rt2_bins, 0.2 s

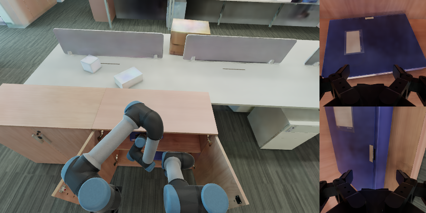R 499 -66 52, 68 18 -71, -72 0 -69, 85. L 553 122 520, 62 0 -78, 0 -100 0, 85. Camera -102 -4 1757, 63 0 -78, 3 -100 3

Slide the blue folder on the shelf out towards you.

0 128 128 128 128 128 128 0 151 128 115 129 130 128 0
